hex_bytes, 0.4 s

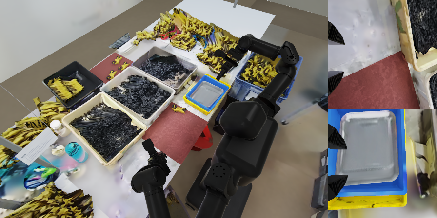R 420 935 938, -19 98 6, 64 8 77, 43. L -48 960 331, -12 87 47, 86 -14 49, 44. Camera 1132, 0 82 57, 100 0 0

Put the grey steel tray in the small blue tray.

8037FB7FC80580C80585C80080080080080080086A
